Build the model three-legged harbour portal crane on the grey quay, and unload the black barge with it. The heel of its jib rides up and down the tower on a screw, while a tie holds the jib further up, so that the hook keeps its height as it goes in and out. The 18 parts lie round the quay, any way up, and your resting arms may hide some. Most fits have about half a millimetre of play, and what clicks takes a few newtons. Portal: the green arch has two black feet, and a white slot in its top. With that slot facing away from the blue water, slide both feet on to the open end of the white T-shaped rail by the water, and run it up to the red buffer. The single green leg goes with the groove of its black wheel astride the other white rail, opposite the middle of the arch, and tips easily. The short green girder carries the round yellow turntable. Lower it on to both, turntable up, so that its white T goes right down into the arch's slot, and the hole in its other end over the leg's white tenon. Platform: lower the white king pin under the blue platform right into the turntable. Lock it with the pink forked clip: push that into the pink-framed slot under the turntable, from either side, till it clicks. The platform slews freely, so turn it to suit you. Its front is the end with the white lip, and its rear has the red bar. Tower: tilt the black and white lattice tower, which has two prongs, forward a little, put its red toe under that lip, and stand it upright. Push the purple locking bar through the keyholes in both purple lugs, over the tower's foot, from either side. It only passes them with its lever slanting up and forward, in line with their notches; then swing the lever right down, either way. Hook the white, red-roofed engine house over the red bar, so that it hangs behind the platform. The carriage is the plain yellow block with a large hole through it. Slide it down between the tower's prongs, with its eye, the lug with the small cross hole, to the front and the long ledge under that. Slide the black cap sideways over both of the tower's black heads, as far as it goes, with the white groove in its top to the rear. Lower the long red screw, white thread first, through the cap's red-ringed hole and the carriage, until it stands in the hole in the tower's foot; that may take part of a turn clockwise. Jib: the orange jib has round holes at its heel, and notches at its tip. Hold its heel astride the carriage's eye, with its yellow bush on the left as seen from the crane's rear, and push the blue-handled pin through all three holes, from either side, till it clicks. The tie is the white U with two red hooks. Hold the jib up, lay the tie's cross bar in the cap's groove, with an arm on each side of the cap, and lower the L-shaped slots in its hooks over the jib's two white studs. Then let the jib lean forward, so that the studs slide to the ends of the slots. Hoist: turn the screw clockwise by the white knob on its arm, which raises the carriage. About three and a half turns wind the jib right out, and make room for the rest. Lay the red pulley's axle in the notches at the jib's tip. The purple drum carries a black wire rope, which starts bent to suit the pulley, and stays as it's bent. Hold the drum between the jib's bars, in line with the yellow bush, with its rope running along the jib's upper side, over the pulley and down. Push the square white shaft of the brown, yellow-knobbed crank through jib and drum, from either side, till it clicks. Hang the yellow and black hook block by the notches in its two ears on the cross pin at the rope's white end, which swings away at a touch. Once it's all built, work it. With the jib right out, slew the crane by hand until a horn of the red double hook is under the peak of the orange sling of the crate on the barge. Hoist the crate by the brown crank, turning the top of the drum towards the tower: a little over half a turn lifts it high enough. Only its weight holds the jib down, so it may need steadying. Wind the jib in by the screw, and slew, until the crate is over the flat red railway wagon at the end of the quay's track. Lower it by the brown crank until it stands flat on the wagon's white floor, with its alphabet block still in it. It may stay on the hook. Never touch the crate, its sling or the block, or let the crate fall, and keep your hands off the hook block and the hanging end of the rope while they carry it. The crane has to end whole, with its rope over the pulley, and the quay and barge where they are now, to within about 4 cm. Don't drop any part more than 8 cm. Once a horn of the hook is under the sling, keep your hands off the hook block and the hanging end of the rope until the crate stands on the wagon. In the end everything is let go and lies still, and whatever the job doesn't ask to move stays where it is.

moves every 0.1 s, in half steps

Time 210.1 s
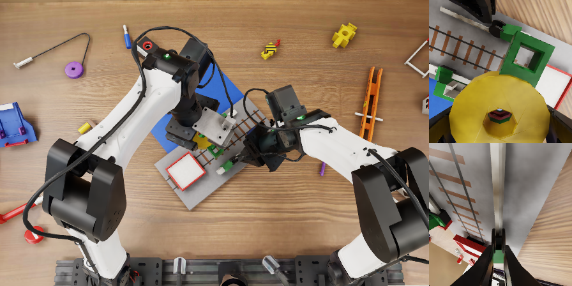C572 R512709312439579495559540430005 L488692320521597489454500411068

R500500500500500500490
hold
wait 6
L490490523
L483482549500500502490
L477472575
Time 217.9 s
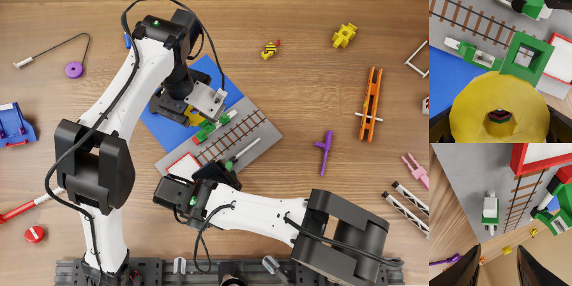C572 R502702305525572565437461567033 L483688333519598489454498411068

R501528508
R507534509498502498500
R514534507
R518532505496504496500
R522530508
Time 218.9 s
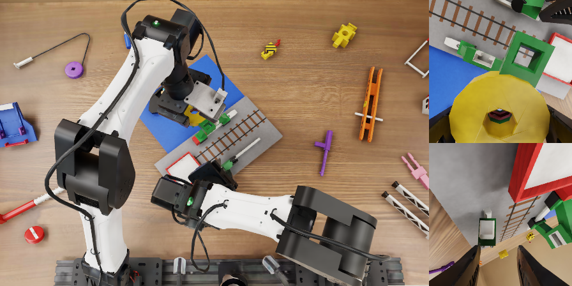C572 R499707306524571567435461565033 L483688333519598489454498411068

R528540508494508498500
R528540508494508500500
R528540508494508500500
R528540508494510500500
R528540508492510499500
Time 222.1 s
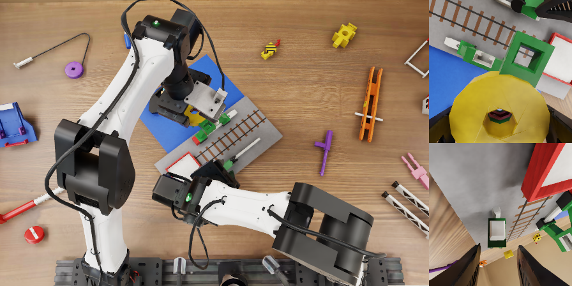C572 R501708306528573563437464569033 L483688333519598489454498411068

R510518507
R512516501
R514518501494498498500
R516522501494498498500
R518520499492498495500
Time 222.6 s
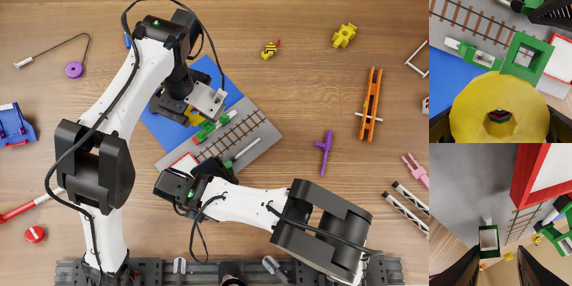C572 R501709309526573564438462569033 L483688333519598489454498411068

R519516493492498493500
R515514491492498495500
R513514491494500496500
R515514491494500496500
R513512491494500496500
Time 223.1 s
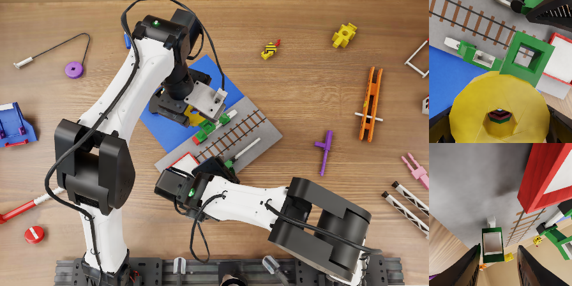C572 R502711309527573563437464569033 L483688333519598489454498411068

R511508493
R506506496
R506504498
R506502498
hold
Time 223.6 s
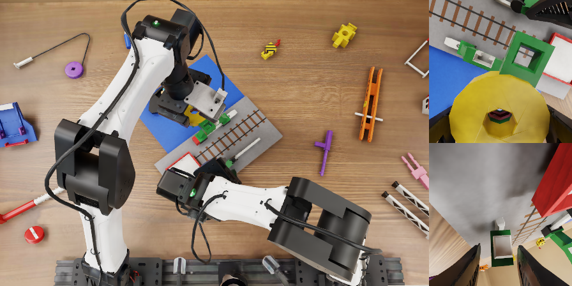C572 R503712308528574562437466569033 L483688333519598489454498411068

hold
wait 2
R500498500496498498500
R502498500492498493500
R500498500490496493500
R492496503490496495500
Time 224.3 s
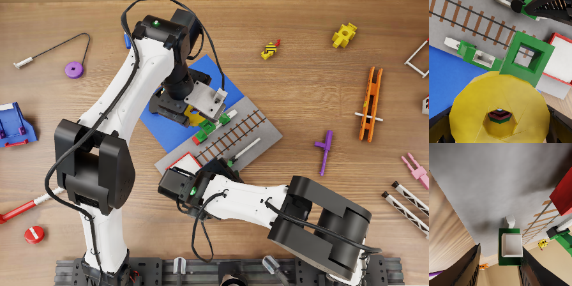C572 R504712307530575559435471570033 L483688333519598489454498411068

R488494505492498497467
R488496505496498500467
R494502498496498498484
R496502498496498498485
R494502498496498498485
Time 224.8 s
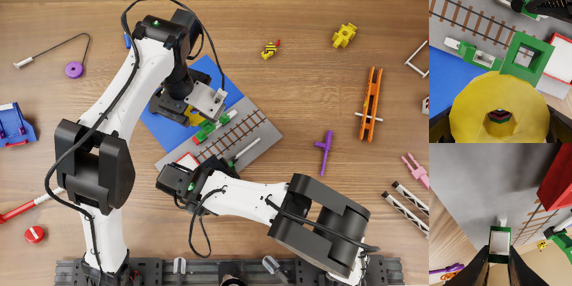C572 R503711308530576558435472570016 L483688333519598489454498411068

R496486498
R496472498
R496458498
R492450499502500506490
R483450507505500512490
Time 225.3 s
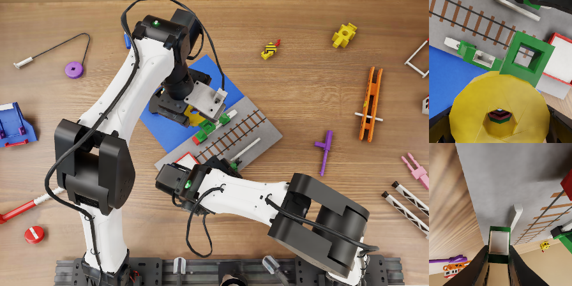C572 R505709307535577554432480571016 L483688333519598489454498411068

R479454511509500515490
R481462509509500513490
R483466509507500513490
R485466509507502511490
R485466509509502511490
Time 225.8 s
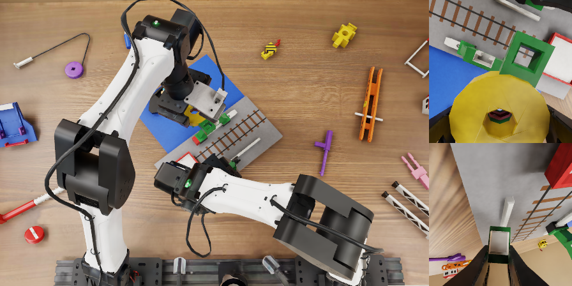C572 R504707307533577555433479571016 L483688333519598489454498411068

R485472509507502511490
R492482505506500506490
R496492504
hold
hold
hold
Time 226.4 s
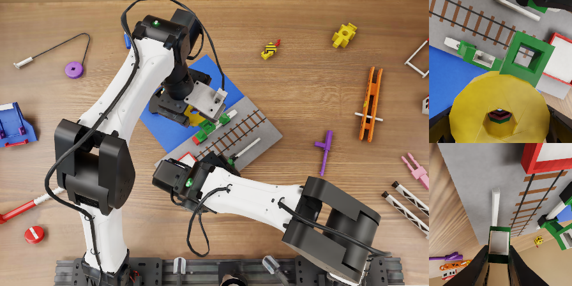C572 R503704308530577556433475570016 L483688333519598489454498411068

R527496484490502499490
R553494466476502498490
R559498458470502498490
R566512452458502499490
R568524445448500498490
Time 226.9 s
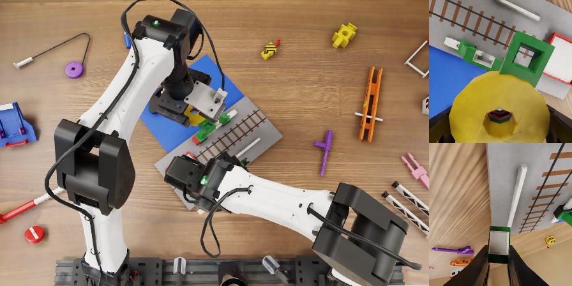C572 R511700304531583546435483574016 L483688333519598489454498411068

R562532444442498500490
R548536451438496502490
R533542458437496506490
R525542462435496507490
R515538463437494514490
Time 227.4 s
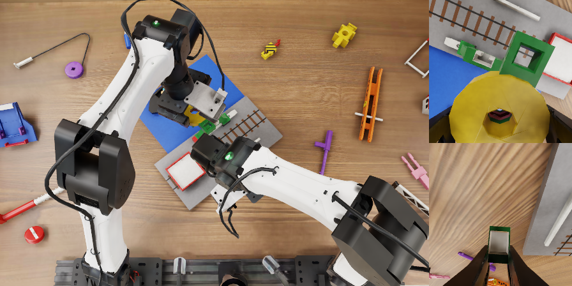C572 R521703299529594518437505578016 L483688333519598489454498411068

R504536466436494520490
R496530472453494517490
R492524475465492512490
R490520477477492506490
R493518481482496503490
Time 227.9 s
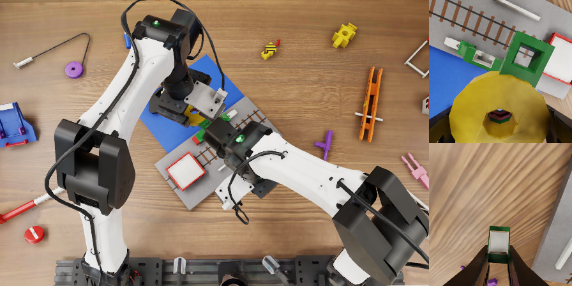C572 R521705298522597501435514575016 L483688333519598489454498411068

R497518484484498501490
R497518486486498501490
R499514490488500499490
R500508494494500500490
R500504498
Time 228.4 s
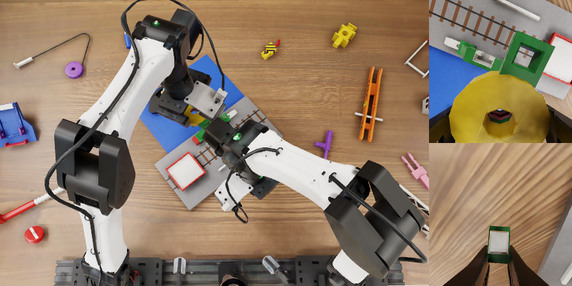C572 R521707296522597495434519573016 L483688333519598489454498411068

hold
hold
hold
L489504487489500491490
L478510474479500482490
L470514464470502474490
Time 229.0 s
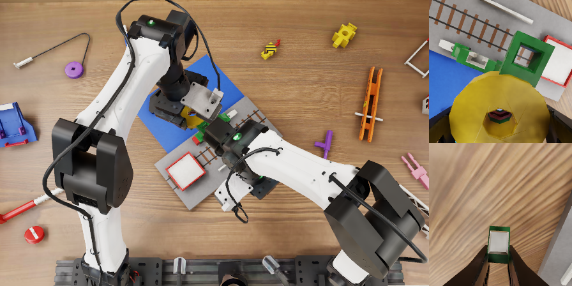C572 R521707296522597495434519573016 L481688330523596483455495411068

L469518462468502472490
R494496504487502509490 L475520462468502468490
R485492507473502518490 L479524458466504468490
R475484512464502528490 L490524471474504476490
R465480510461500535490 L501526486483504485490
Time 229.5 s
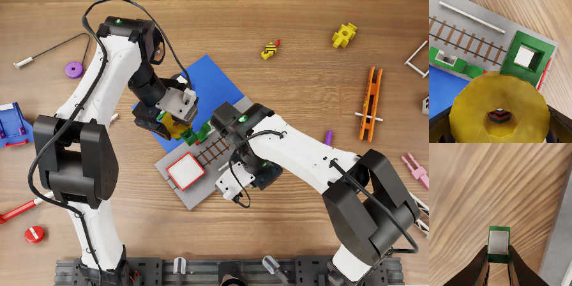C572 R520706299515597482436523573016 L475687325538588469454489412068

R461480511465498542490 L509528493487504491490
R459480513467500546490 L507528490486502495490
R461482517469500548490 L505528490486500497490
R460486521469500548490 L505528492486500497490
R460492523470502550490 L503524492488500499490
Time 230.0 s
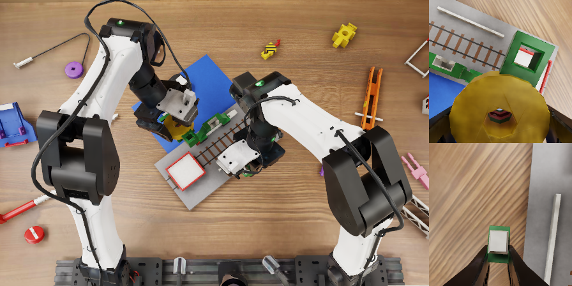C572 R516703305489592463433521572016 L475690324540585466452487413068

R458496525472502552490 L500514494492500499490
R462498527478504553490 L500504498
R466496528483504549490
R470494524487504543490
R474494522491504535490
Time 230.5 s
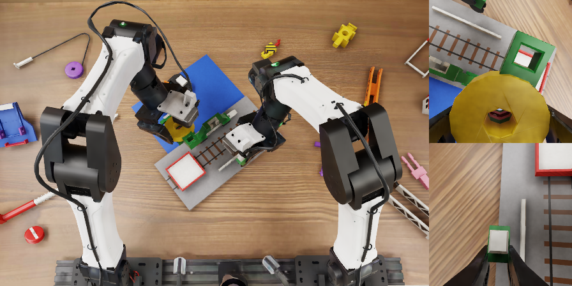C572 R513705312464581453432512573016 L476691323540584463452485413068

R479492517494504530490
R483492515496504526490
R485494517496504524490
R485496517496504522490
R487496519496504522490
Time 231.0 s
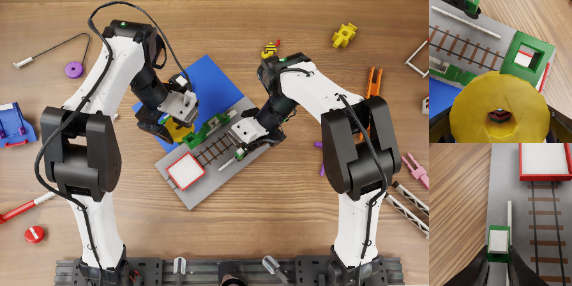C572 R512705315453574453434505575016 L476691323540584463452485413068

R487496513497504518490
R487494507499502514490
R488494503499502510490
R490494501500500506490
R492496501
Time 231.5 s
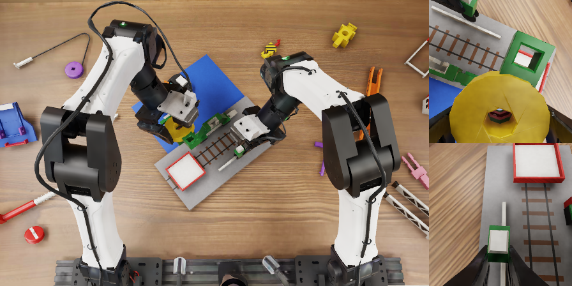C572 R511705316449572453434502575016 L476691323540584463452485413068

R492496501
R492498501
R494498500
R496500500
hold
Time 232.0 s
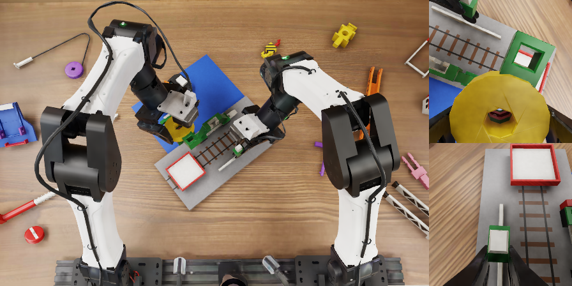C572 R510704316447571453434501575016 L476691323540584463452485413068

hold
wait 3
R498506498500502500490
R494510496502504502490
R494514494
R499516486498506500490
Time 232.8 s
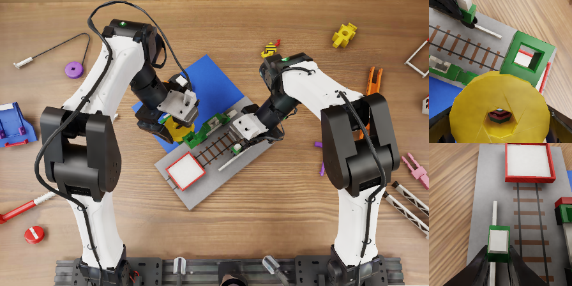C572 R510706318445571455435498576016 L476691323540584464452485413068

R501510486496506500490
R501502484494504498490
R501496486496504498490
R501496488
R501496488
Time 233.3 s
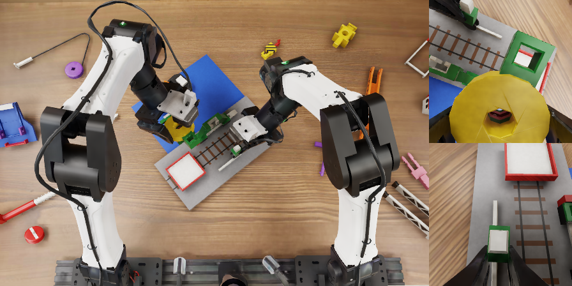C572 R509707317444570456436498577016 L476691323540584464452485413068

R503496488
R503496490
R502496494
R500492500
R500494502
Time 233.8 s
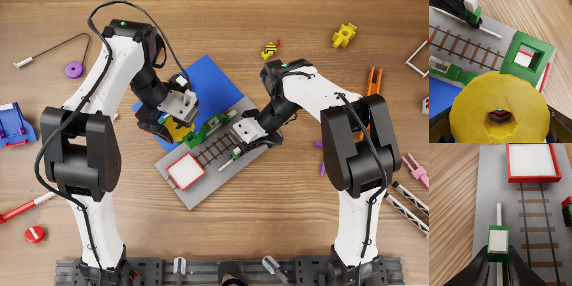C572 R509707316444570455437500578016 L476691323540584464452485413068

R502496502
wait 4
R504498504
R506498506500502500490
R506498506
R504498504
R504498504
R504498504
R504498504
R502498504
R502498504
R502498504
R502498504
R502498504
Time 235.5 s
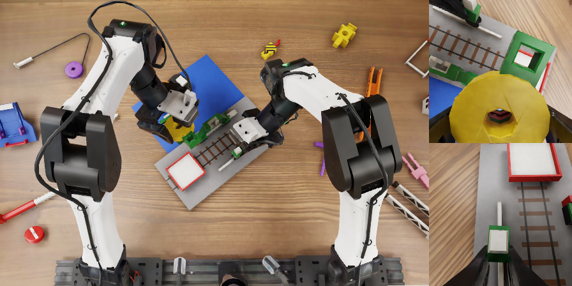C572 R510707316445571456437500578016 L476691323540584464452485413068

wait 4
R496500498
R494500498500498498490
R494498498
R494500498
R494502496
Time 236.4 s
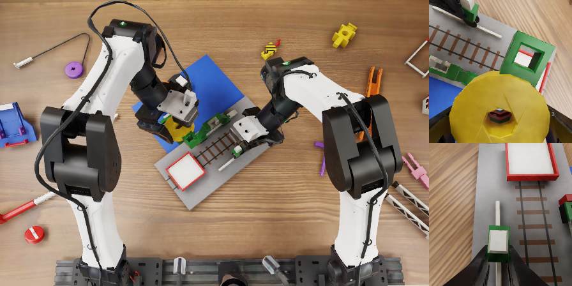C572 R510707317445571456437500578016 L476691323540584464452485413068

R494502494
R494500494
R496500496
R496500496
R496500496
R496500496
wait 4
R502504502500502500490
R504506502
R506510502
R506512502
R506516500
R506518500498502502490
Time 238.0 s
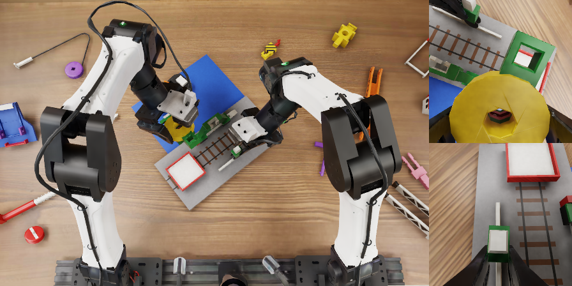C572 R510707316446571456437500578016 L476691323540584464452485413068

R506518496
R504516494
R504516494
R504514496
R504514496
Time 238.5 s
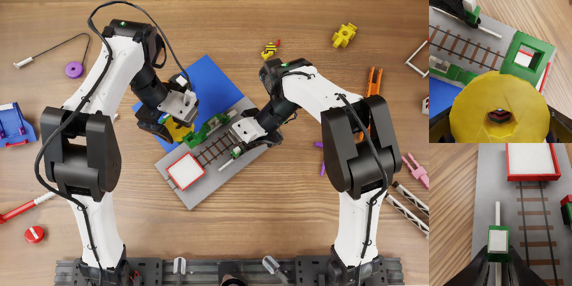C572 R510707316445571456437500578016 L476691323540584464452485413068

R504512496
R504510498
R502510498
R502508500
R502508498
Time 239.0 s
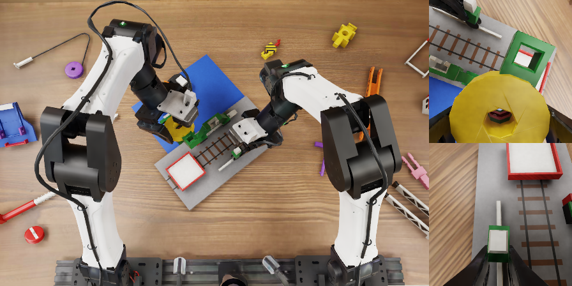C572 R510708316445571456438500578016 L476691323540584464452485413068

R502506500
hold
hold
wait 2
R500502500500500500526
R500500500500500500526
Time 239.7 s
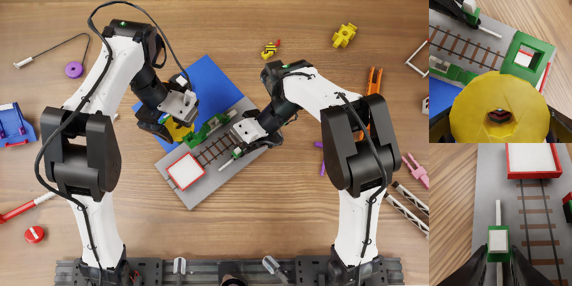C572 R510709316444570456438500578031 L476691323540584464452485413068

R500500500500500500519
R500496502
R500496502
R500496502
R500496502
R500496502
R500496502
R500496502
R500496502
R500496502
R500496502
R500496502
R500496502
R510486507502504500500
R517476513
R527460522502510500500
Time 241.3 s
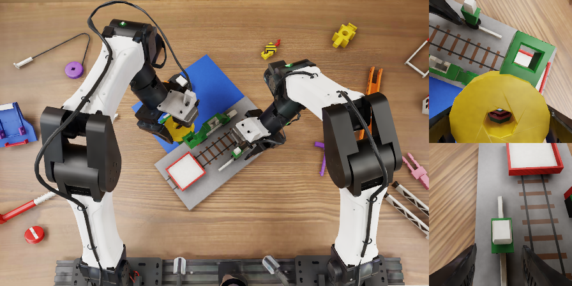C572 R512709317444570456440502580040 L476691323540584464452485413068

R530448530504514500500
R531444544510522505500
R530442552514528507500
R514468557523526516500
R494494560531522522500
